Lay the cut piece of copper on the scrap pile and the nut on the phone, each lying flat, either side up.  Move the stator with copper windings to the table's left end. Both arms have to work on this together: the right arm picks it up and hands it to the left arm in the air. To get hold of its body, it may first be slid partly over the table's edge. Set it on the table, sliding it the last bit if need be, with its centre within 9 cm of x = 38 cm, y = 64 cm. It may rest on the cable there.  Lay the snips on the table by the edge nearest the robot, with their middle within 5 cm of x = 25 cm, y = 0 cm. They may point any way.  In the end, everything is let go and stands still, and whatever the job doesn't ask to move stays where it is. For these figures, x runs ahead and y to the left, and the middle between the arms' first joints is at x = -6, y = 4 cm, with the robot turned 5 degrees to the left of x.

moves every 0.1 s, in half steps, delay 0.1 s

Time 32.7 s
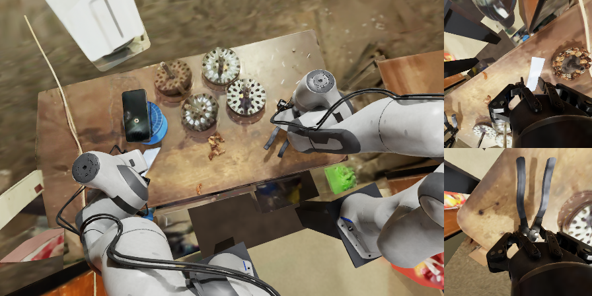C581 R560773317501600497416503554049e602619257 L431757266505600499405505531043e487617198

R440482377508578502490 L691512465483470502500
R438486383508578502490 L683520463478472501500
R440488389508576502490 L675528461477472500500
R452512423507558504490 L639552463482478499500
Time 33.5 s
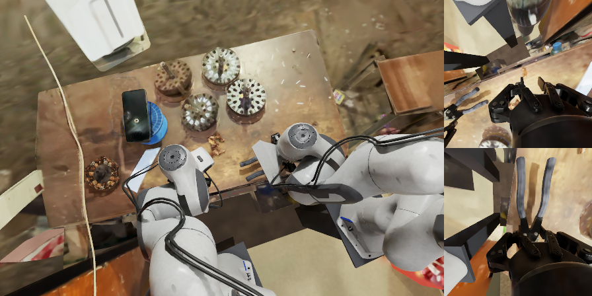C581 R550778287501600499460502592049e600618249 L473769260504599485401506513043e493616197

R478540515503510502490 L509580489496494500500
R473524514502506504490 L505562491
R469512517502506504490 L503550495
R469502517502504504490 L501532498
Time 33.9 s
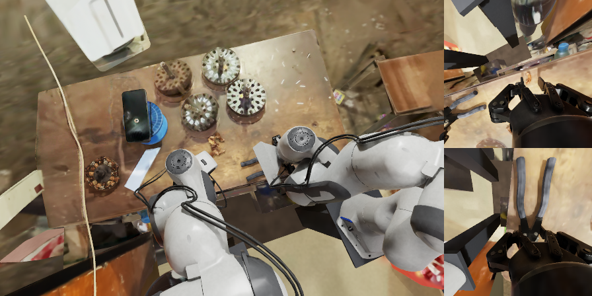C581 R551784286502600499463502593049e594620253 L475780259505599484401506511043e495618209

R471500518 L502520501
R474500517 L502510501
R474500517 L502506501
R478500515 L503504499
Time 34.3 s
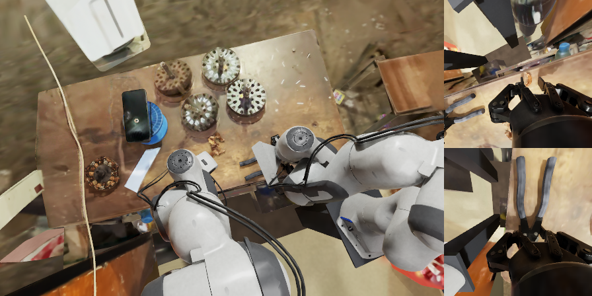C581 R550784287501600499463501593049e593621253 L475782259504599484401506511043e496620214

R485502510 L503504499
R493502505 L504504498
L503504499
hold
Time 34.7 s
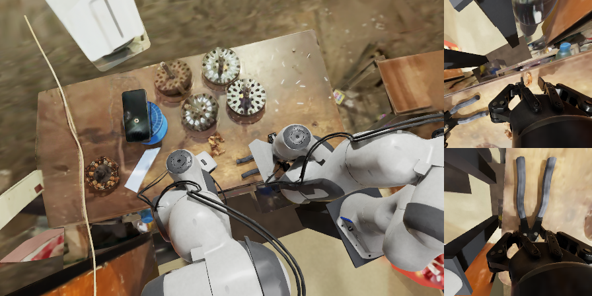C581 R547784289500600500464500593049e592622254 L475783259505599484401507510043e496620214

hold
hold
hold
hold
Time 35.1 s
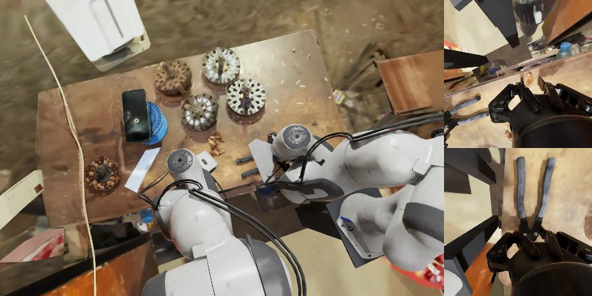C581 R547784289500600500464500593049e592622254 L476783259505598483401507510043e496620215

hold
hold
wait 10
R503500499500500500516 L501498498500500500460
R503500499500500500516 L501498498500500500460
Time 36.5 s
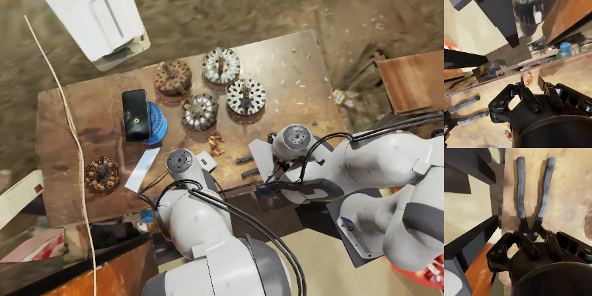C581 R547784289500600500464500593049e592622254 L475783259505598483401507510041e496620215

R503500499500500500516 L501498498500500500460
R503498499500500500510 L501498498500502500470
L501498498500502500480
L501498498500500500488
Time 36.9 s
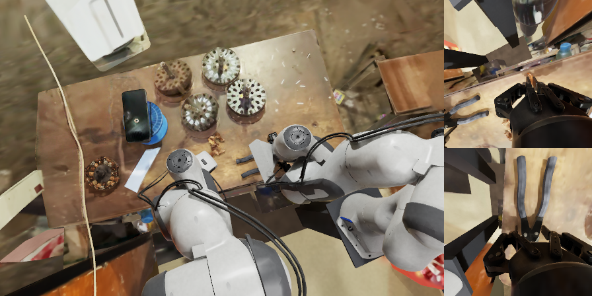C581 R547784289500600500464500593065e592622254 L475783259505598483401507510012e496620215

L499498497500500500489
L499498497500500500489
hold
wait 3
R506480501 L504476505
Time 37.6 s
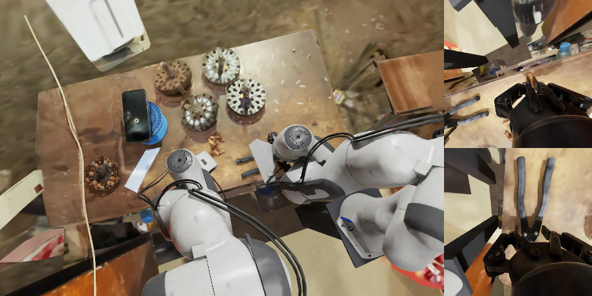C581 R547784289500600500464500593065e593621253 L475783259505598483401507510012e496620214

R511458504 L506454510
R525416508 L518422533501494498490
R539382513 L528398556501488498490
R560358521498488499500 L537404579501466498490
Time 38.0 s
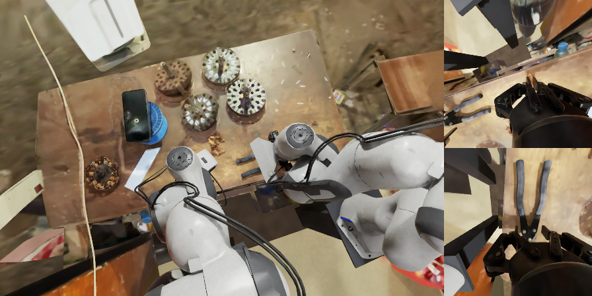C581 R548779290499600500464500593065e599619250 L476778260505598483401507512012e495618209

R576344528500476500500 L541420596501444498490
R595350535500460500506 L546450608500430500490
R609358540500446500506 L552476618497422501490
R615370541499438502510 L557496625496420500490
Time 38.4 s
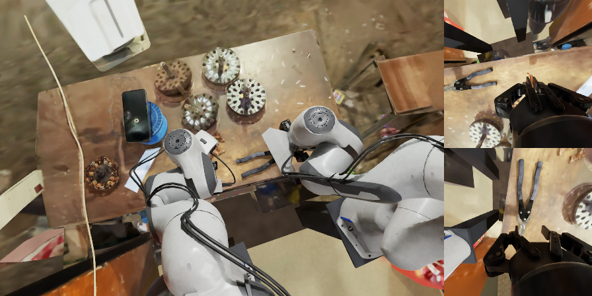C581 R557759295500600500454500589067e622615238 L481765273509599488401508487012e495616202

R616378544499436502506 L554510631493418500490
R616382544499434502508 L546538617491434499490
R615384546499434502500 L537562600491448499490
R613382549500432500507 L526582575491468499490
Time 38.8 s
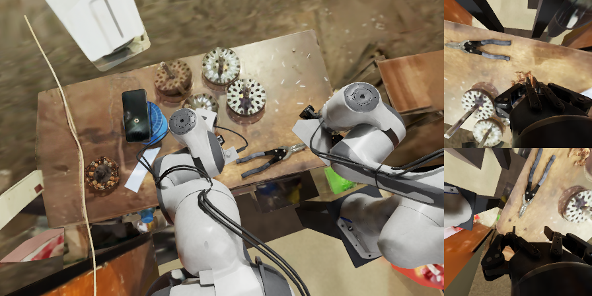C581 R574741302500600500430500571078e643619223 L488763289514599493412509454012e498618210

R609380554500432500500 L518596557493480500490
R603388553498436499507 L510586543496488502490
R597396552498440499500 L505572535498492503490
R579418544497452498500 L502558529501494503490
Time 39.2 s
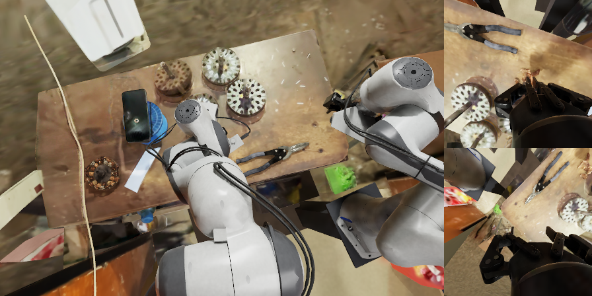C581 R589725310499600501411499546085e655626213 L491772294515598490416507446012e501623221

R564438537498462496500 L501548526
R541464524496474495500 L501536522
R525482517496484495500 L501530519
R516492512496490495500 L501524519
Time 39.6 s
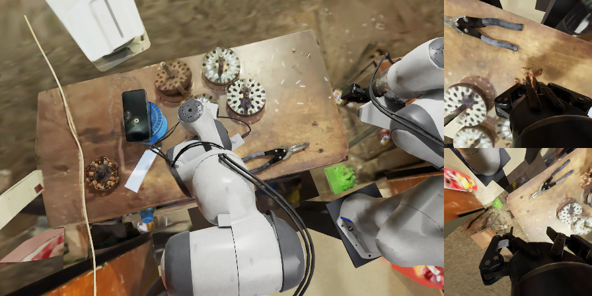C581 R597715313498600501405497530086e660629210 L491776295514598490417506445012e502625226

R513496510496492495500 L501522519
R513496510496494495500 L501522519
R513496510496494495500 L501522519
R510498510498496496500 L500522516
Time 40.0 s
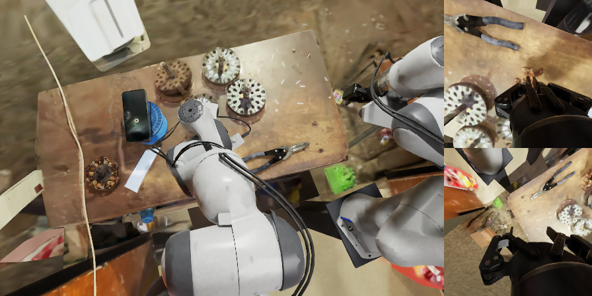C581 R598715314498600501404498528086e660629210 L491777296514599490417507444012e503626226

R504498509 L498518511
R499500506 L499510506
R495502504 L499502502
R496502502
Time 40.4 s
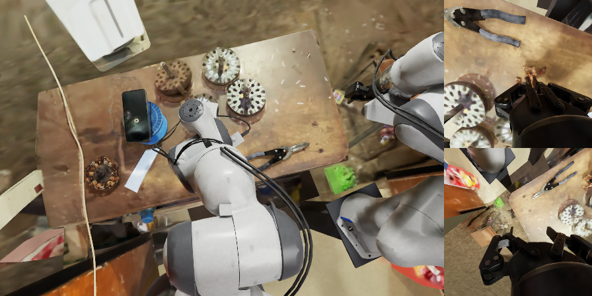C581 R599715315499600500404499527086e660629211 L491780298514599491418507444012e503627229

L501494498
L501494498
L502494497
L502494497
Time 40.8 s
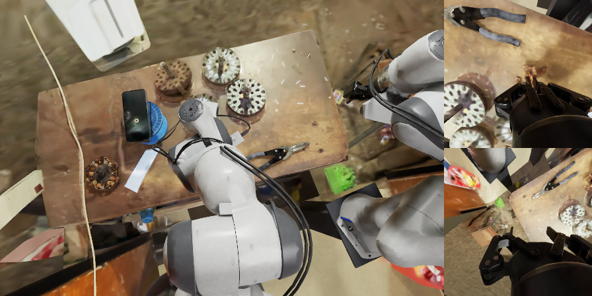C581 R599715315500600500404500526086e659628213 L491780298514599491418507444012e503628230

L502494497
L502494497
L502494497
L502494497
L502496497
L500498496
L501498494
L501500494
